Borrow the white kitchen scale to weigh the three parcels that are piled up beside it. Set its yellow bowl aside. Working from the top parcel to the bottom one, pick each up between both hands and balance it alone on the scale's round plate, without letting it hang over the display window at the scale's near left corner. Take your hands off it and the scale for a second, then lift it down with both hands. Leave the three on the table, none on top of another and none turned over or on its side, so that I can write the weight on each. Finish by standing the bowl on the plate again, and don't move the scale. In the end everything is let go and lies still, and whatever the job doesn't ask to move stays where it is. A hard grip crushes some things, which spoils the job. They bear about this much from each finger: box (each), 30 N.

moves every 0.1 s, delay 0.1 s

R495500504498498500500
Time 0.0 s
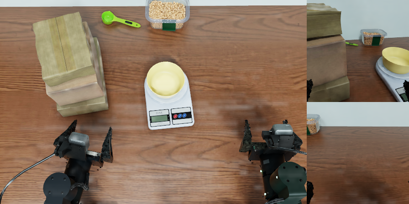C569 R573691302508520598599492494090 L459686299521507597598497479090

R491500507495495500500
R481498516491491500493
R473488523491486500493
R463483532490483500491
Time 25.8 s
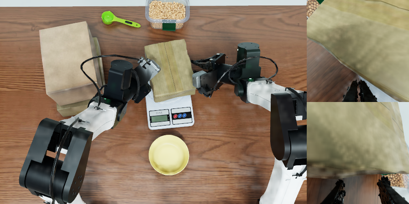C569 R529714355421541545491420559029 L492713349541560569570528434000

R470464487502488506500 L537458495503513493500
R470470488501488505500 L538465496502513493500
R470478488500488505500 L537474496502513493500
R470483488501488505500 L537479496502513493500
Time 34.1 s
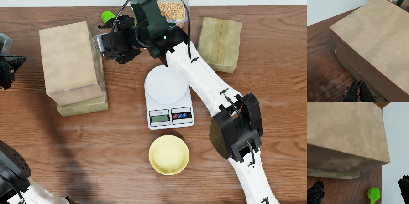C569 R461682358416548524484435574069 L409681346549555567583495445000

R499503500 L501503501
R501497500
R501497500
R501498500
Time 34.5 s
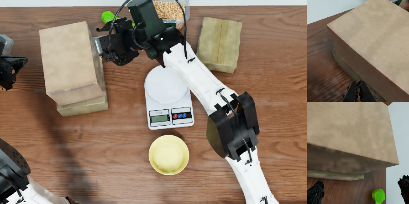C569 R460685358416549523484436575069 L409683346550555567582493444000

R501498500
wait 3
R498508500 L502505501
R495517500 L505510503
R491526500 L510522504
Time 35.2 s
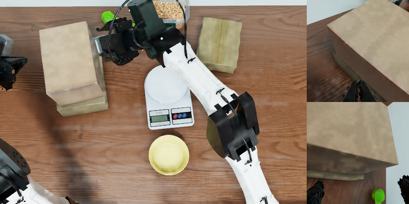C569 R460684359415548524484435574069 L409683346550554567583494444000

R488538497497501498500 L514532504
R488543496496501497500 L516530503497500498500
R491545497496501497500 L515525502497500498500
R497536499496502496500 L509515501
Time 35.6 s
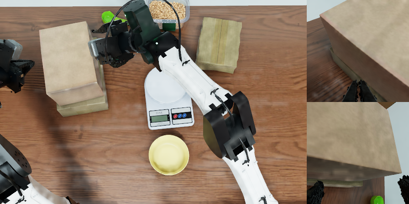C569 R456688358414545524485433573069 L411691348550553568582495443000

R501528500497502496500 L506510500497499499500
R502521500498502497500 L504506500
R502519500498502497500 L504505500
R502519500498502497500 L504505500
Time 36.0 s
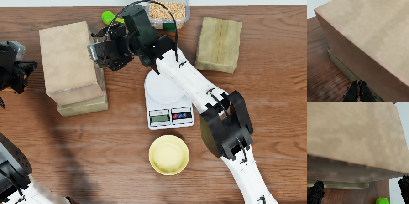C569 R455691358414546523485434573069 L412693348550553568582494444000

R502518500498502497500 L504505500
R500521499498501497500 L505505501
R497521499498501498500 L505505501
R492522497 L509507501
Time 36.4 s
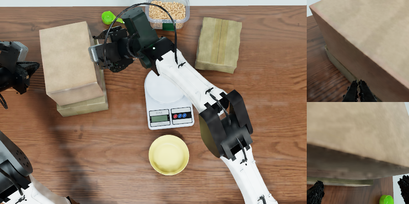C569 R455695358416548524484435574069 L413694348550554567582493444000

R488523495498500499500 L512508502500500500500
R485517489498497500500 L516504501501502499500
R482510484498495501500 L518498501501503497500
R481496481499493503500 L517490501503504496500
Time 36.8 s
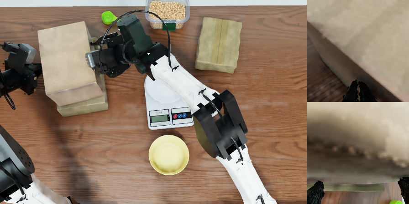C569 R452700357416549523483436575069 L417698349551554567582493443000

R477488476499491504500 L521486502504506495500
R476474475501491505500 L522475502505506496500
R475461475502490507500 L522464503506507496500
R476448475503490507500 L522453503507507496500
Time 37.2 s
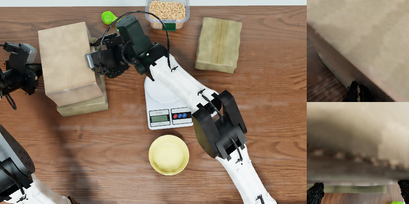C569 R452701356416549523483437576069 L417698349551554566582492443000

R476437475504490508500 L520442505509507498500
R475438476504490508500 L520443506510507498500
R475444476504490508500 L520448507510507498500
R476454476504490508500 L520459506509507497500
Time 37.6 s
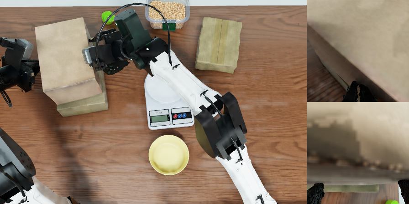C569 R452694356416550522483438576069 L418692348552555566582491444000

R476464475503490508500 L521467504508507497500
R477469474503490507500 L522470503508507497500
R477469474503490507500 L522470503508507497500
R477469475503490507500 L522471503507507496500
R477469475503490507500 L522471503507507496500
R477469475503490507500 L522471503507507496500
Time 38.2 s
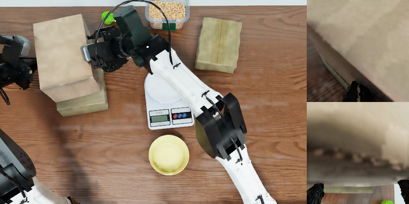C569 R452691356416550523483437576069 L417690349551555566582492444000

R478470475503490507500 L521472503508507497500
R478471475502490507500 L521474503507507496500
R478471475502490507500 L522474503507507496500
R478471475502490507500 L521474503507507496500
R490459480505491508500 L525475501507507496500
R501446485507492510500 L528475499508506497500
R517446484507493509500 L544475498507507496500
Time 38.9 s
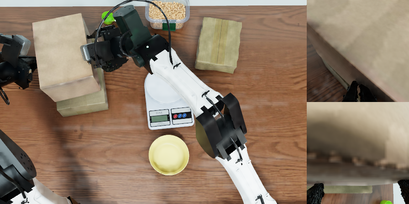C569 R452691357416549523484436575069 L417688349551554567582493444000

R531447484507493508500 L557480497505508495500
R544453484507494507500 L570485497502508495500
R550459485507494507500 L576490497500507494500
R555464485507495506500 L580495496498507494500
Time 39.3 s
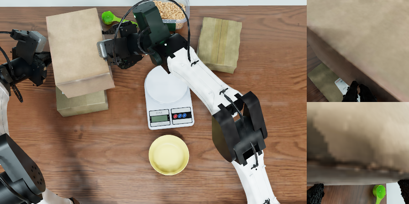C569 R466686358416547527487434574069 L431683350553551568580498440000

R555466485507495506500 L581497495497506494500
R554469484507495505500 L580501495496506494500
R553471485508495505500 L578503495496506494500
R552475485509495505500 L577514496494506494500
